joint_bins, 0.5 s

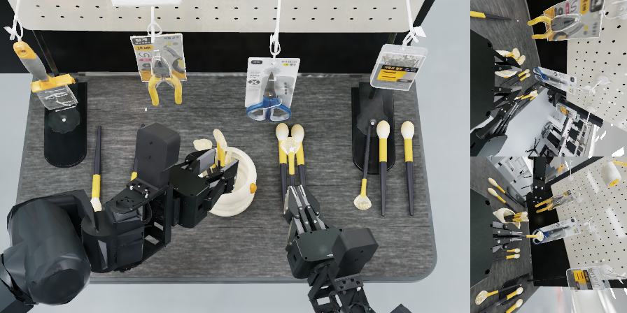R joints -1 -36 45 -106 -43 -7 -27, 473 -87 181, 93 33 -19, 28 -93 -24, 7. L joints -26 40 -45 -115 75 34 28, 497 32 243, 68 -53 -50, -48 -84 24, 36. Camera 132 -9 1143, 39 2 -92, 5 -100 0

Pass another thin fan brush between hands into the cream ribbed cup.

133 156 131 154 160 74 157 0 111 133 140 124 174 156 127 87
